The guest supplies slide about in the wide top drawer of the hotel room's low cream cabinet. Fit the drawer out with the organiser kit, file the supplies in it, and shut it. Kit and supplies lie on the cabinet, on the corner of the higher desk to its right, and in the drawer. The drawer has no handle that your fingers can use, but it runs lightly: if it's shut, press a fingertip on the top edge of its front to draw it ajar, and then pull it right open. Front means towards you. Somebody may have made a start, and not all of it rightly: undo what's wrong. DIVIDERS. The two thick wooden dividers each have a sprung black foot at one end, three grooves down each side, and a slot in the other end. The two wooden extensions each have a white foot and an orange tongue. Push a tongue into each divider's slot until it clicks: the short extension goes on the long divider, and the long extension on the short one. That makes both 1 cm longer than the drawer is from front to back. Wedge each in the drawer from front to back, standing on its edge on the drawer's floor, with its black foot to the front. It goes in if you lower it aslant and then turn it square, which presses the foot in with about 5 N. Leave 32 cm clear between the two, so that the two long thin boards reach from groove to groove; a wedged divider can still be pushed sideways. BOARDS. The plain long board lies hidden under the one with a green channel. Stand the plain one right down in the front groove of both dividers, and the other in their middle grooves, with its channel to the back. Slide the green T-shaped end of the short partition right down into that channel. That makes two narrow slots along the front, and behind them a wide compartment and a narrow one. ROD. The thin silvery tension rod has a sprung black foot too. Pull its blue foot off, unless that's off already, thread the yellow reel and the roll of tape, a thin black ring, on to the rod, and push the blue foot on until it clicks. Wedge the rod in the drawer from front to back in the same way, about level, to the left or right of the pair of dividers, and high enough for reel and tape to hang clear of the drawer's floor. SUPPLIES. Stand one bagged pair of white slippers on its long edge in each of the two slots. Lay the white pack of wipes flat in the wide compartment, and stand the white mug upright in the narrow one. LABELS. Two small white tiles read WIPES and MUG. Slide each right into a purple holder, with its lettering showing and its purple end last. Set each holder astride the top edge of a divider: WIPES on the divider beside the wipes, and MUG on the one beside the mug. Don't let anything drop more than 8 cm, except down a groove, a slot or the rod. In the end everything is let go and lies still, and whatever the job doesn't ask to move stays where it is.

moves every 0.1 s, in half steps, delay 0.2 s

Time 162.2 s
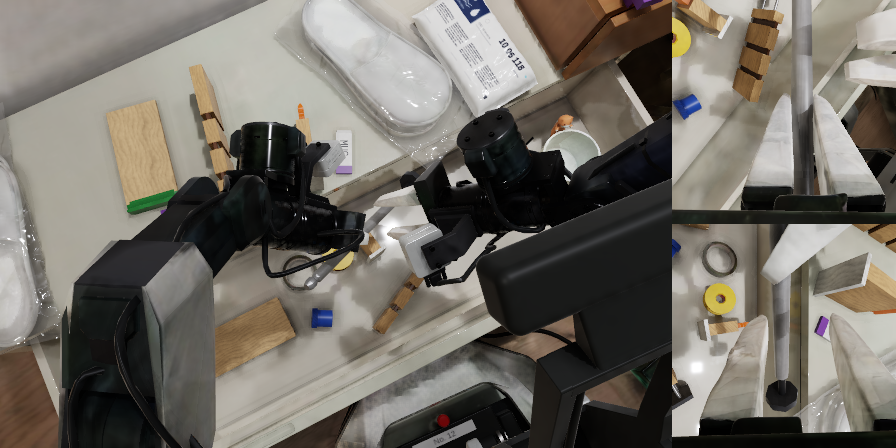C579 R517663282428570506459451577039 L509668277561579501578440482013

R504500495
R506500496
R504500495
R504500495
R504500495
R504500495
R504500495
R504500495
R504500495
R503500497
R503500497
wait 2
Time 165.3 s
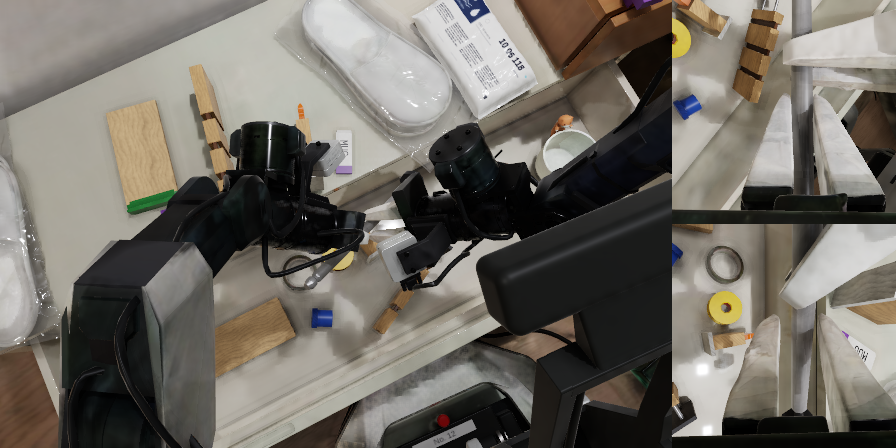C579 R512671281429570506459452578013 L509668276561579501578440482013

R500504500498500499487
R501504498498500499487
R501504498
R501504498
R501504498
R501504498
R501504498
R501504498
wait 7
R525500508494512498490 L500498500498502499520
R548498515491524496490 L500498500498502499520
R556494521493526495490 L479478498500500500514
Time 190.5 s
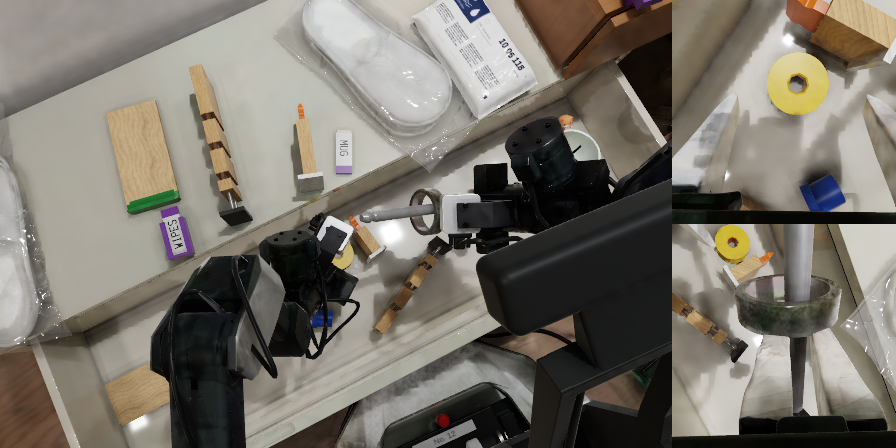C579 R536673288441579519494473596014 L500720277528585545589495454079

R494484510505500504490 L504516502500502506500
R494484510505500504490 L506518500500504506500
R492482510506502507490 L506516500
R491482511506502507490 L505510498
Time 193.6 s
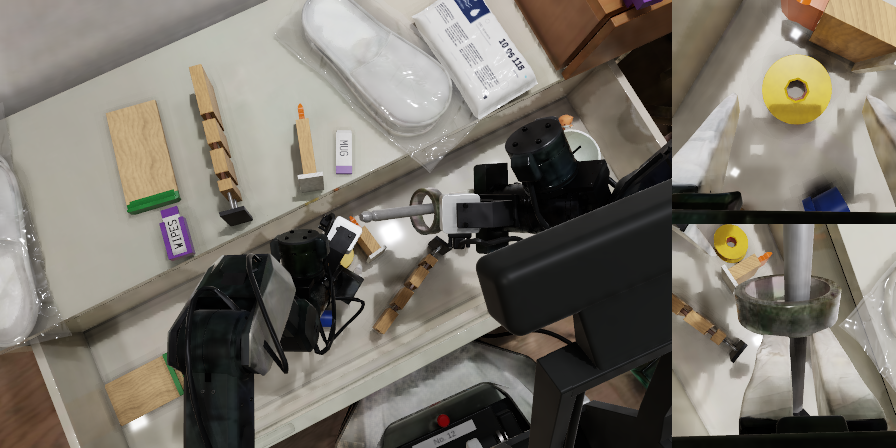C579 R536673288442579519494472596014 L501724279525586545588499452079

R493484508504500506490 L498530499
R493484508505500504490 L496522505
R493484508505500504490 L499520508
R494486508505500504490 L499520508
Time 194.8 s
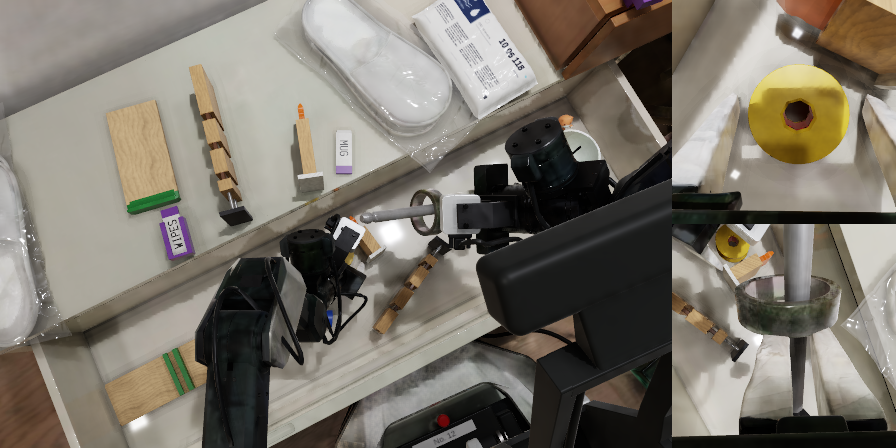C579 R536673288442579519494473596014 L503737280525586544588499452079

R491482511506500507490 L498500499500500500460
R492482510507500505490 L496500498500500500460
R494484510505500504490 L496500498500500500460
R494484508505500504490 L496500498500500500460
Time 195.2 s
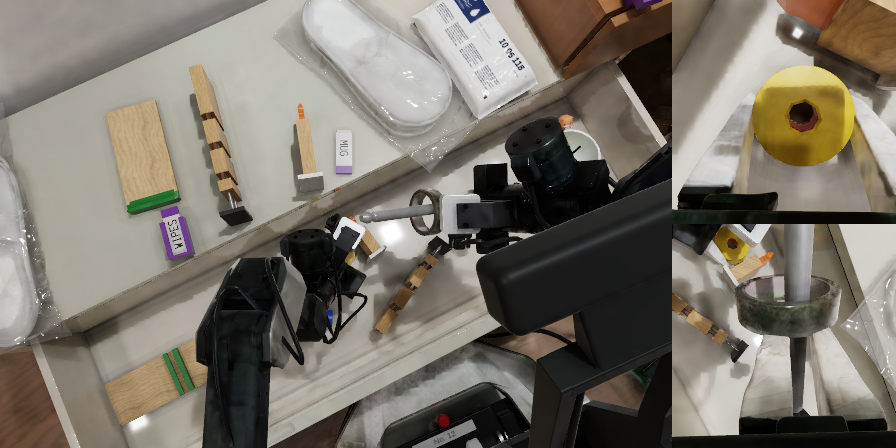C579 R536673288441579519494473596014 L503737281525586544588500452056

R494484508505500504490 L498500499500500500460
R492484510504500506490
R494484510504500506490
R494484510505500504490
R494484510505502504490
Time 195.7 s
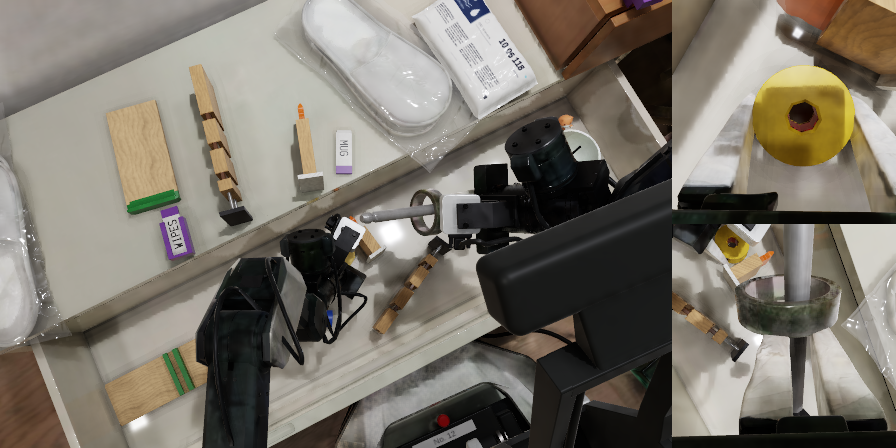C579 R536673288442579519494473596014 L503737281525586544588500452056

R492484510505500504490
R492482510506500507490
R492482510506500507490
R494484510505500504490
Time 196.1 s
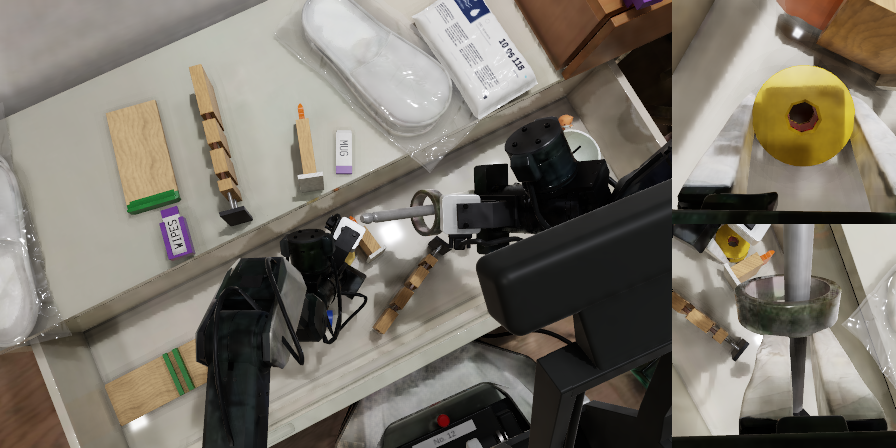C579 R536673288442579519494473596014 L503737281525586544588500452056

R494486508
R494484508505500504490
R491482511506502507490
R491482511504502506490
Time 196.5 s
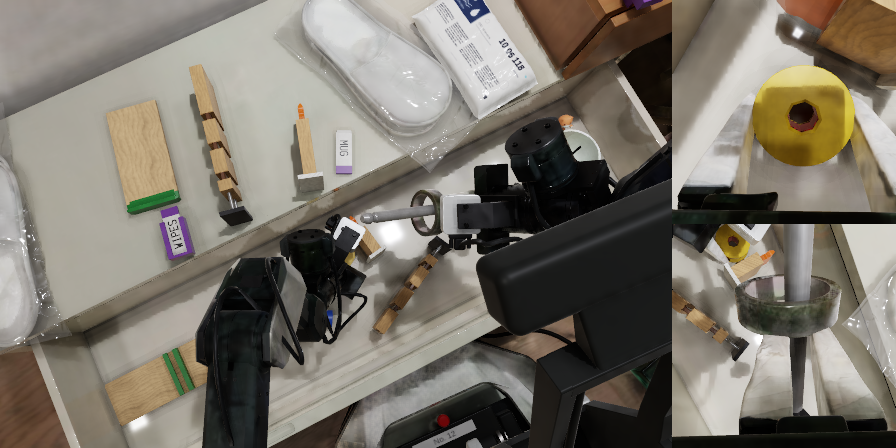C579 R536673287442579519494473596014 L503737281525586544588500452056

R492484510505500504490
R494486508505500504490
R492484510505500504490
R494484510505500504490
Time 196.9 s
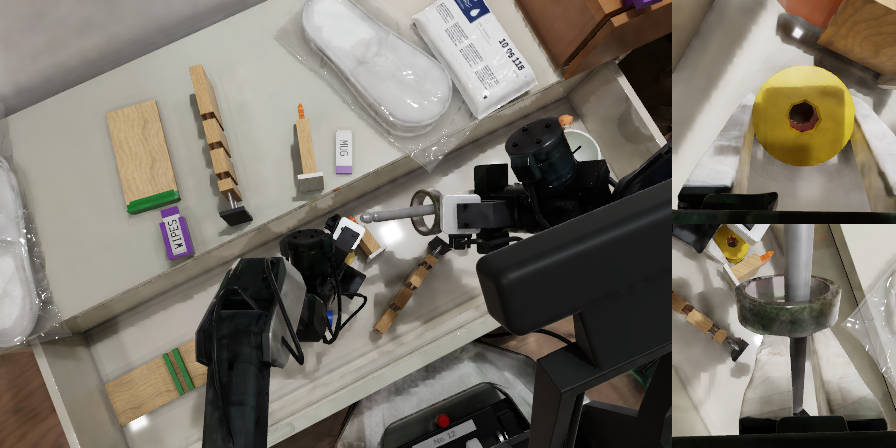C579 R536673288442579519494473596014 L503737281525586544588500452056

R492484510505500504490
R492482510506500507490
R492482510506500507490
R494484510505500504490
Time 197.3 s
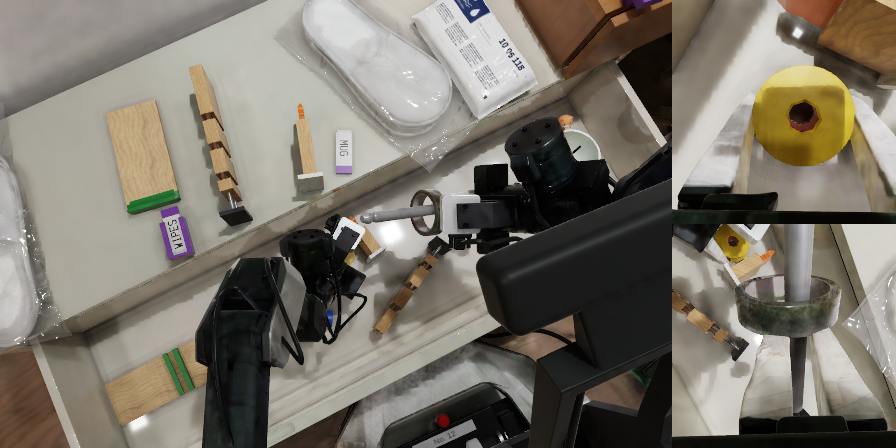C579 R536673288442579519494473596014 L503737281525586544588500452056

R494486508
R494484508505500504490
R492482510506500507490
R491482511506500507490
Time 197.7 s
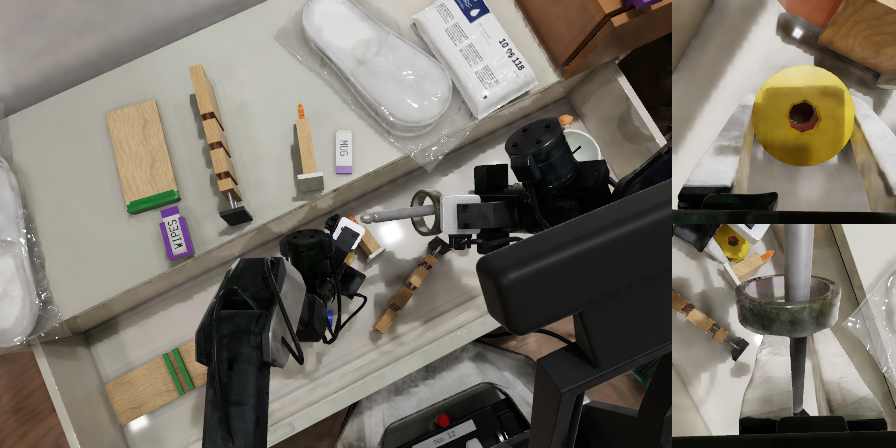C579 R536673287442579519494473596014 L503737281525586544588500452056

R492484510505500504490
R493484508
R494484508505500504490
R492482510504502506490
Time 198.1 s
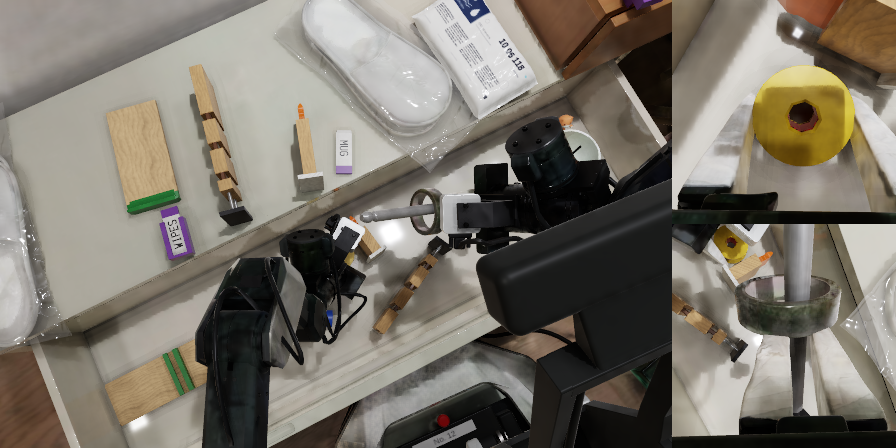C579 R536673288442579519494473596014 L503737281525586544588500452056

R492482510504502506490
R492494510494500504490 L501470498500498496490
R490504509482498501490 L500440496499498491490
R490504513484498502490 L504436502501498492490
R489504515486500503490 L503430503502496486490
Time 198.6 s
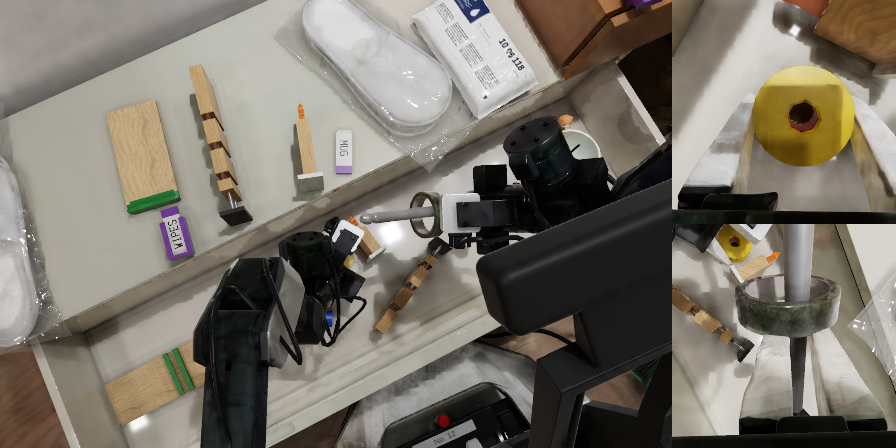C579 R536674287442580514493478597014 L503736278526587542588497452056

R490508509482500501490 L506428490499494476490
R489506511484500502490 L505434489498494478490
R488506513484498502490 L497430492502492479490
R489508511482498501490 L497424490501492477490
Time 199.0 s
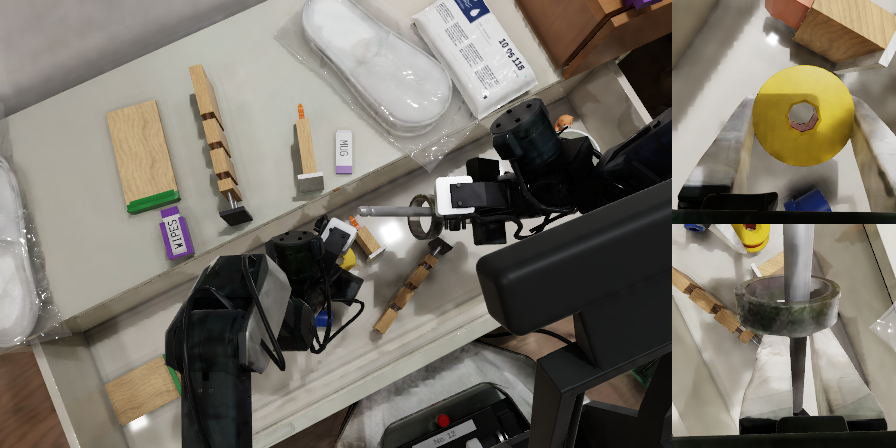C579 R536678287443582500492495600014 L503721276536583542588484456055

R488508513484500502490 L496428490498494478490
R490498513494500504490 L493426495500494478490
R491492511 L493424491499494476490
R492488510 L491424490499494476490
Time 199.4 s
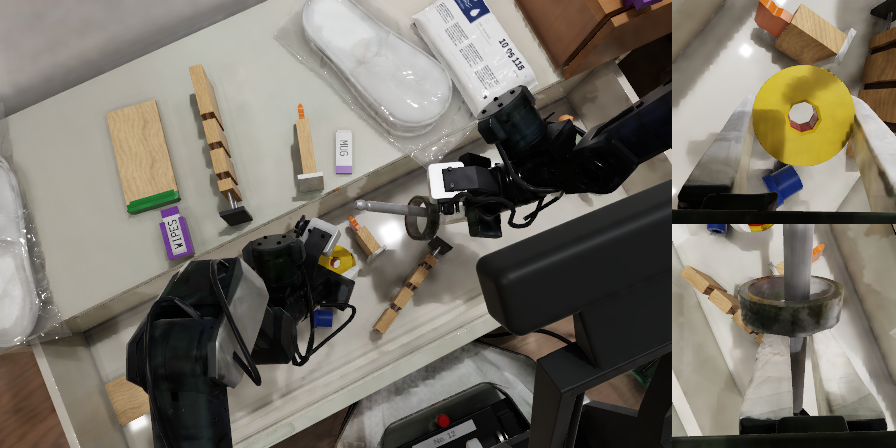C579 R535681287444582489492507599014 L502710274545578543587471460055

R490486509504500506490 L489424495500492478490
R490486509504500506490 L488422497498492478490
R490486509 L490424498498494478490
R492488510 L490424504499494476490
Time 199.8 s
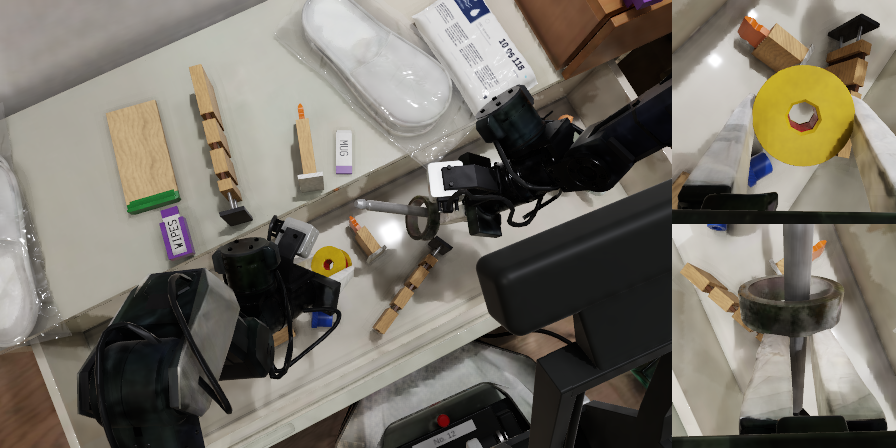C579 R536682287445583489492508599014 L500695272556570544583456465055

R492486510 L491424505499494476490
R491486507 L489428506500494478490
R491486507 L490426513498494478490
R492488510 L492426519499492476490
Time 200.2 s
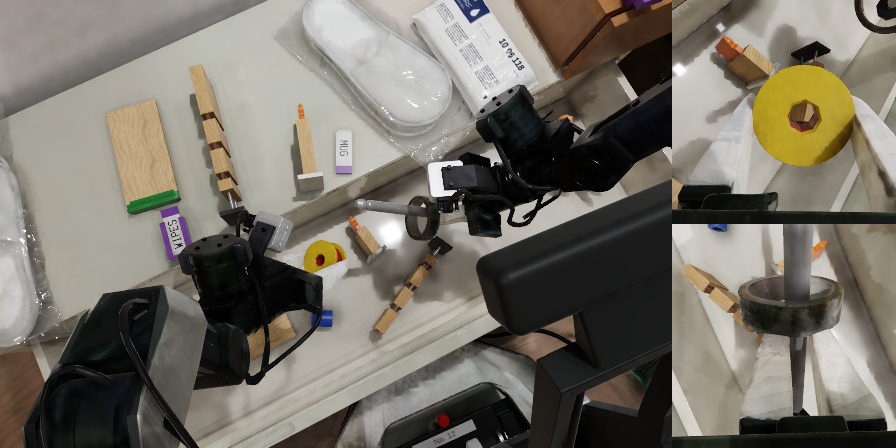C579 R536682287445583489492508599014 L498679272566559547575441470055

R492486510 L493430523502492479490
R493486508 L495436528501494481490
R491488507 L497442533501496481490
R490486509 L500448532502496484490
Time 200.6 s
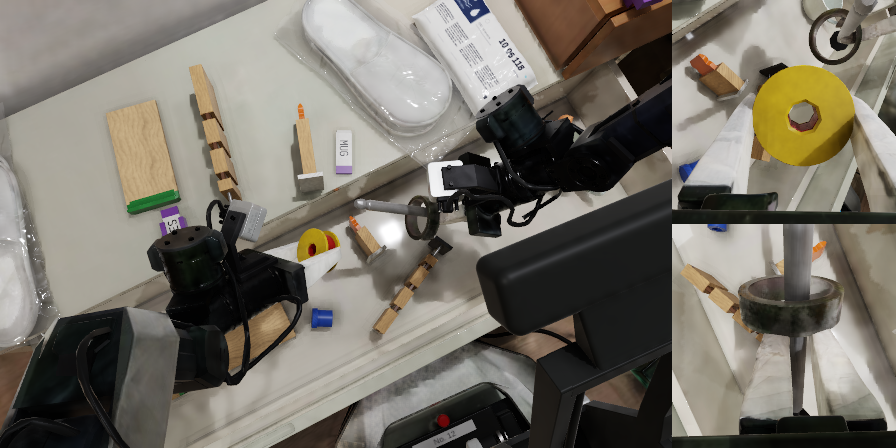C579 R536682287445583489492508599014 L496667275572550548566428476055

R492488510 L500458526502496486490
R493488508 L501468518502498490490
R493488508 L507480516503500493490
R493488508 L513486516500500494490
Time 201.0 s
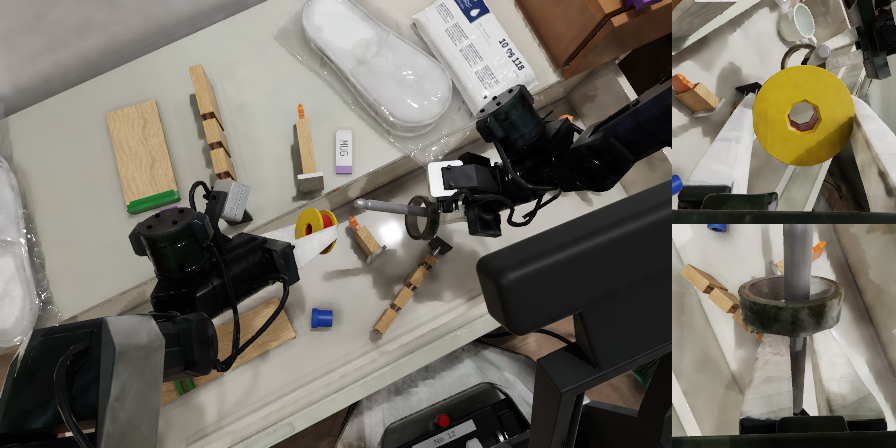C579 R536682287445582489492508599014 L496660279575543551559422479055

R491486507 L518490514500500494490
R491486507 L520490515502500494490
R493488508 L519494512502500494490
R493488508 L518492514502500494490
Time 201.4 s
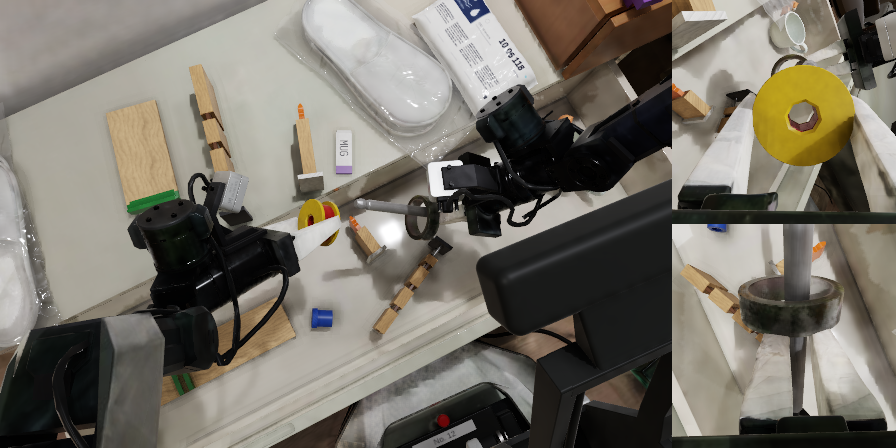C579 R536682287445582489492508599014 L498658281576540551556420480055

R492488510 L516492513
R492488510 L511494509
R493488508 L507496505
R491486507 L505496504
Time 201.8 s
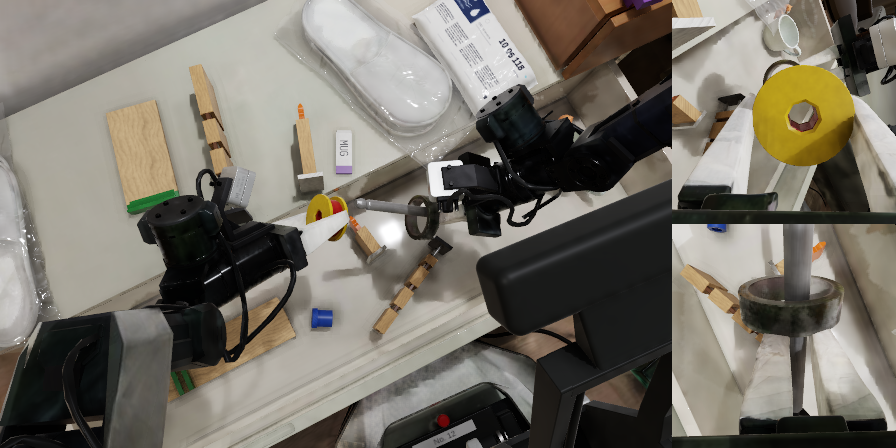C579 R535682287445582489492508599014 L500658282577539551555419480055

R491488507 L505496504
R493488508 L505496504
R493488508 L505496504
R493488508 L505496504
R494488508 L505496504
R493488508 L503496503
R495490507
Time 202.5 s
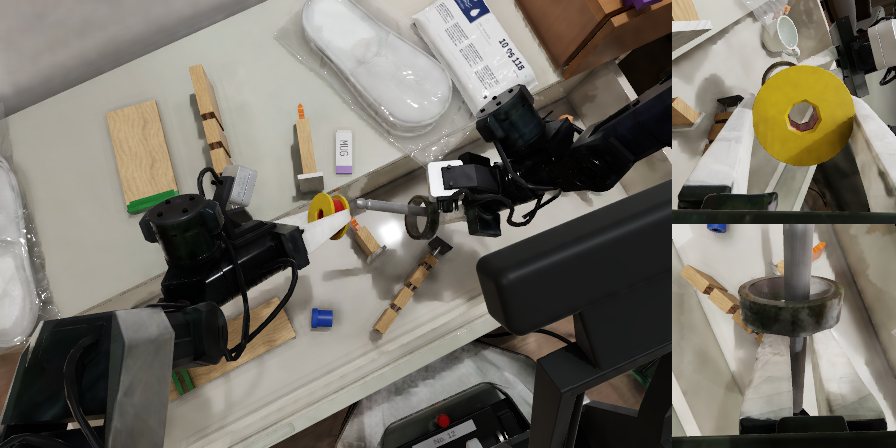C579 R535682288444582489492508599014 L500657283577538551554419479055

R496492505
R496492505
R496492505
R496492505
R496492505
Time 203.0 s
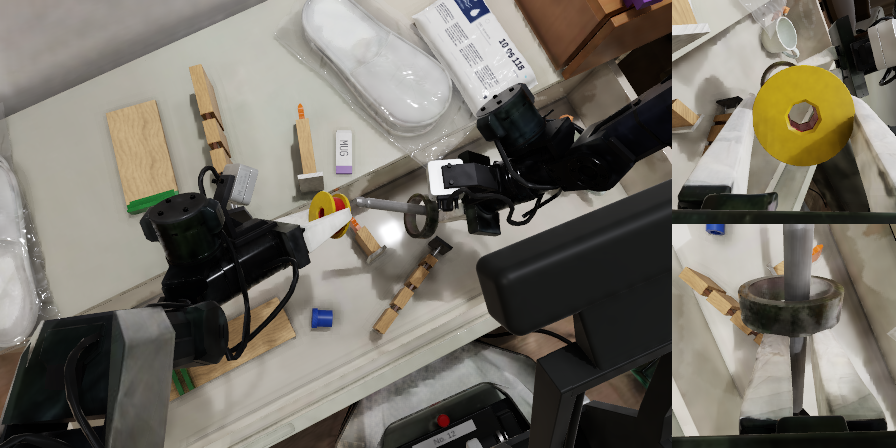C579 R535681288444582489492508599014 L500657283577538551554419479055

R496492505
R496492505
R497494503
R497496501
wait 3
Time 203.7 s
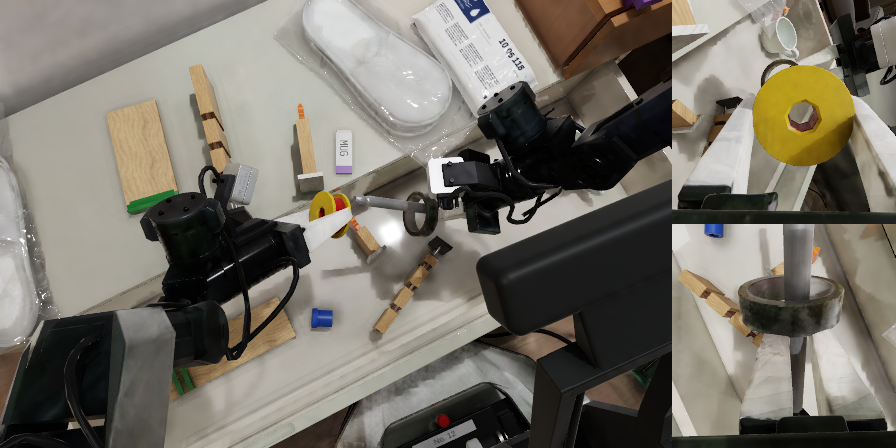C579 R535680288443582490492507599014 L500657283577538551554419479055

L505492519501498503490
L512482539502498505490
L516486528
L517498511
L515510500
L514512497
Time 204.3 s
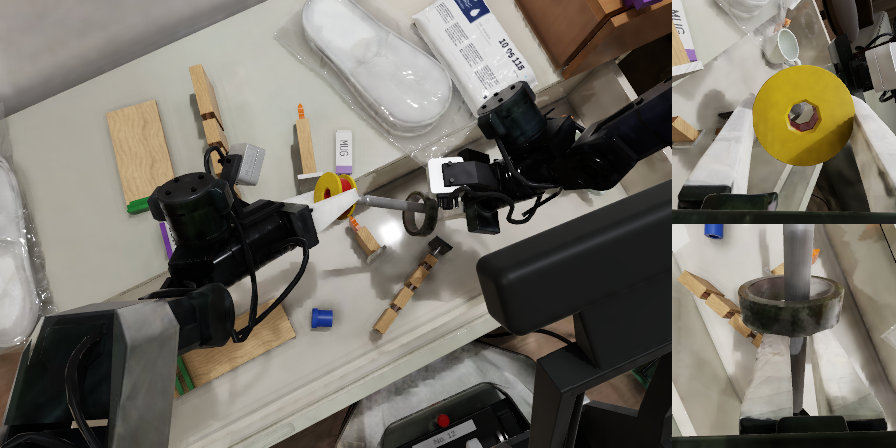C579 R535680288443581490492507599014 L502655288575539553556420478055

L513510499
L513510499
L509508495
L504504491
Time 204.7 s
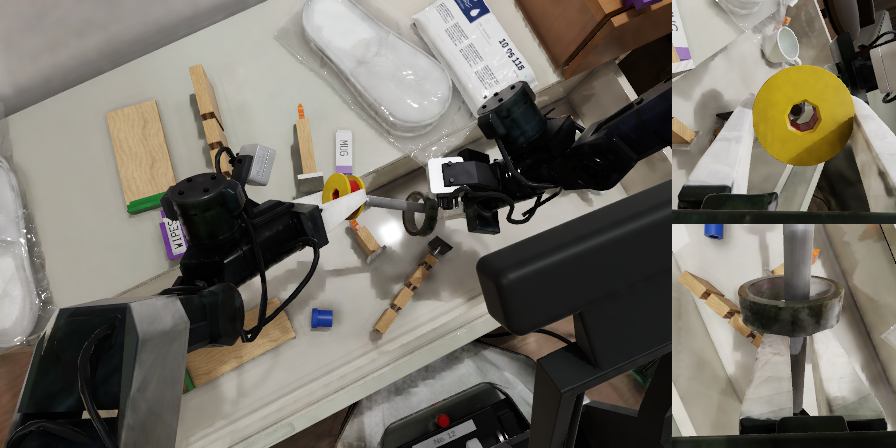C579 R535680288443581490492507599014 L505657289576539553556420478055

L502500494
L504498500
L504500506
L503502508
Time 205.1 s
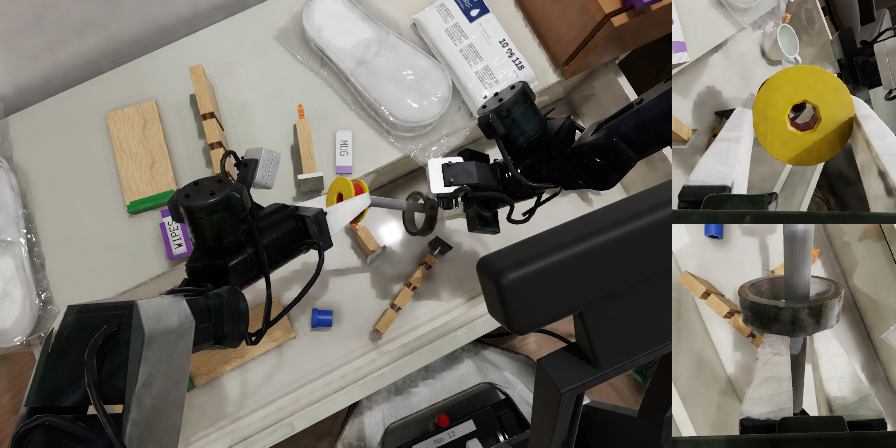C579 R535680288443581490492507599014 L506658288576540552556420479055

L500504504
L498510499
L498508495
L497508492
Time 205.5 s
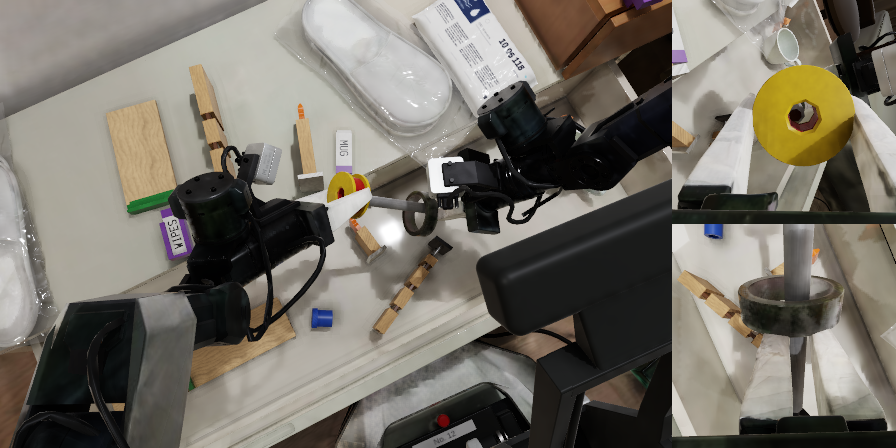C579 R535680288443582490492507599014 L506658289576539553556420478055

L501502492
L504498491
L506502496
L508504501
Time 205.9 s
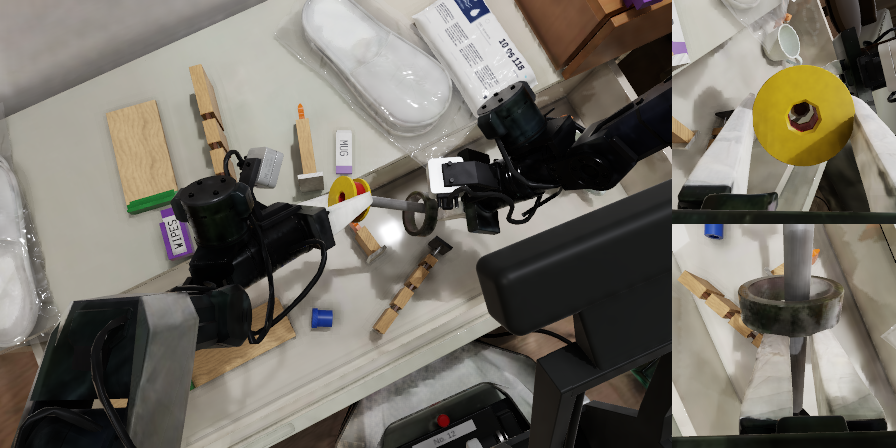C579 R535680288443581490492507599014 L506659288576540552556420479055

L512506503
L514508502
L515508500
L511508500
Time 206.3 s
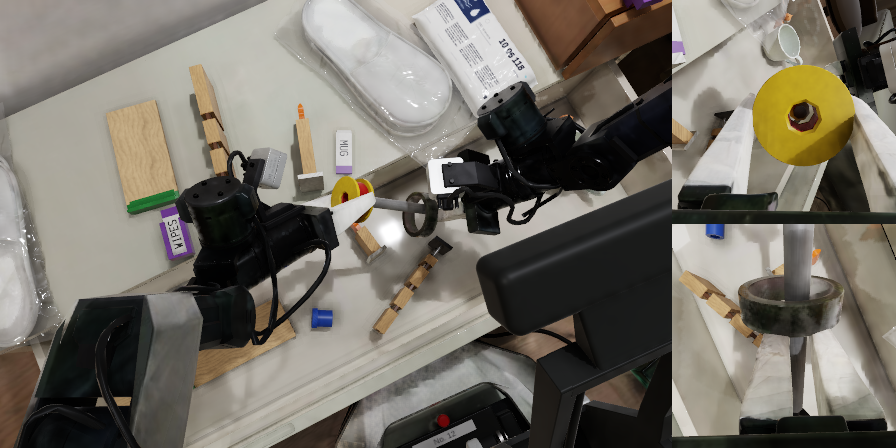C579 R535680288443581490492507599014 L507659288575540552557420479055

L506504500
hold
hold
hold
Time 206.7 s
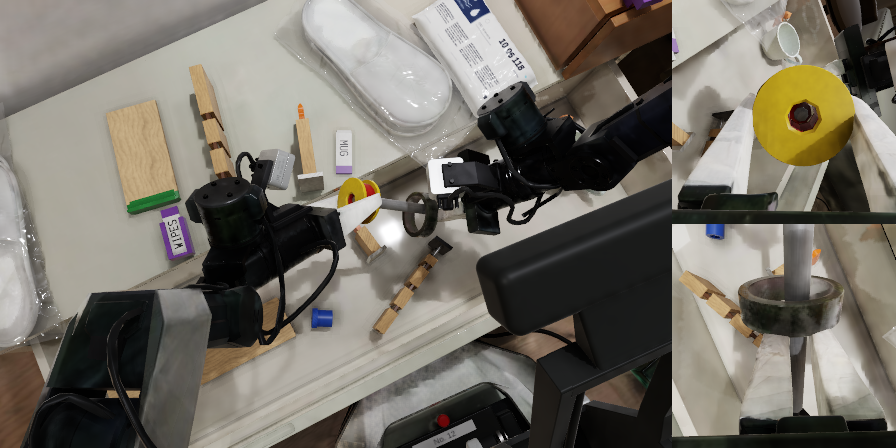C579 R535680288443581490492507599014 L509660288576540552556420479055

L517510501
L534524501
L545530497
L543530496
L523516496
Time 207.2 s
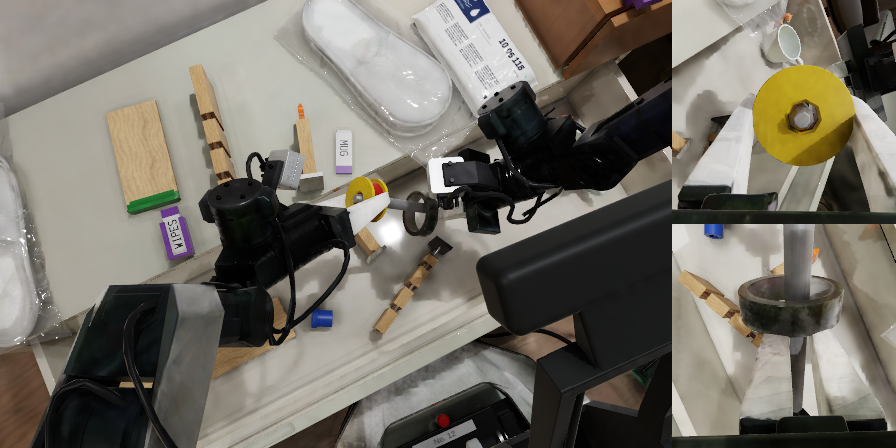C579 R535680288443582490493507599014 L513663289575539553557420479055

L510506497
L501502498498500499517
L501500498498500499517
L500500500500502500513
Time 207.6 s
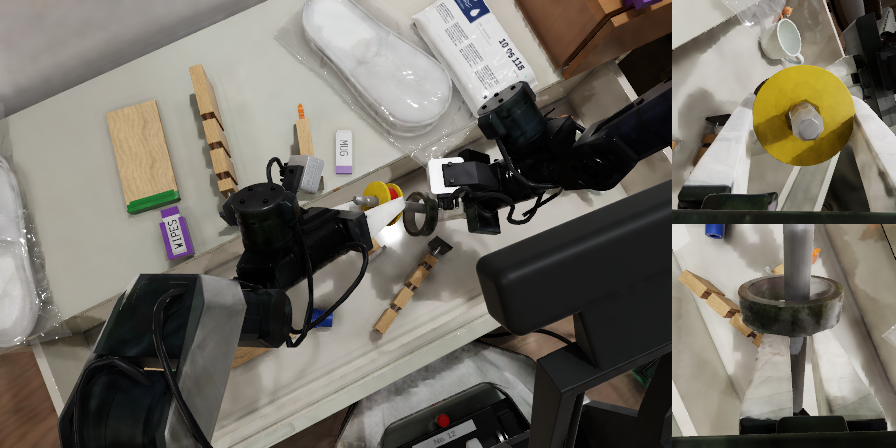C579 R535680288443582490492507599014 L517666289575540552557420479056

hold
hold
L500502496
L500502496
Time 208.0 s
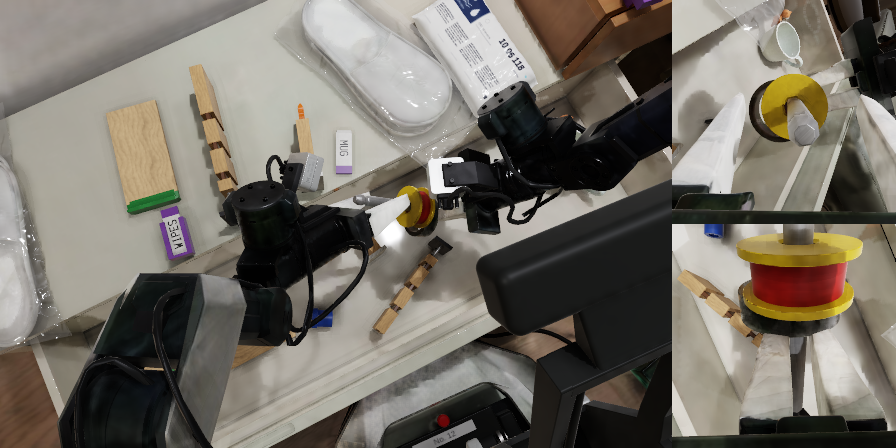C579 R535680288443582490492507599014 L517665289575539553556420479071

L467480495
L435456495
L415452496497494501500
L419464491495490502500
L445512471483484504485
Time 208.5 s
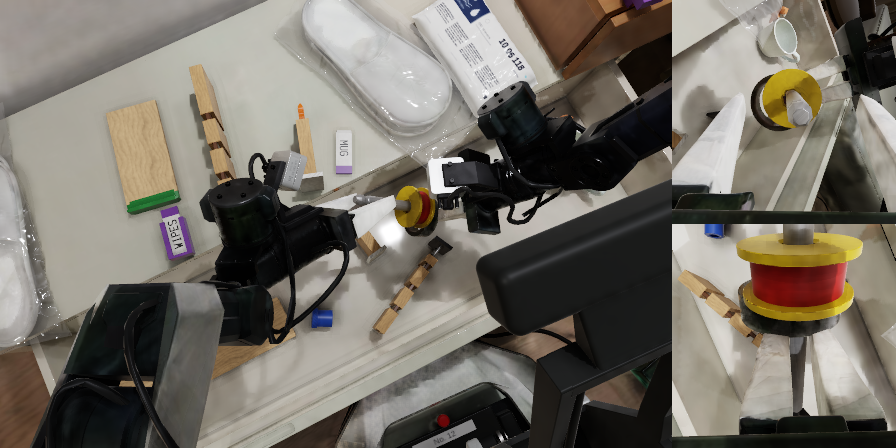C579 R535680288443582490492507599014 L510661288576539552555420479071

L465548458472480504485
L484544465480488502492
L484544470479486504500
L478554465472476504500
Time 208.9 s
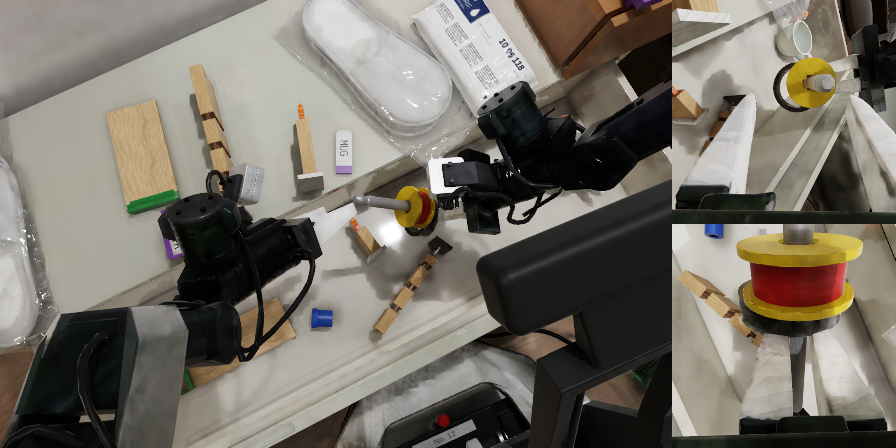C579 R535680288443582490492507599014 L501663283570547554558419494056

L479562457468474504500
L481564456467476506500
L484558461468476504500
L485556463468476504500
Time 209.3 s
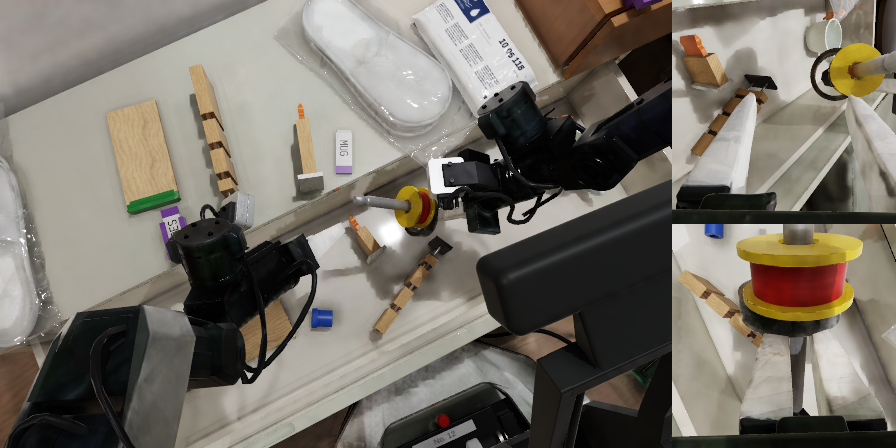C579 R535680288443582490492507599014 L497674277559560554559422521056

L486554466468478504500
L490552466468478504500
L492550467466476503500
L494550467467476502500
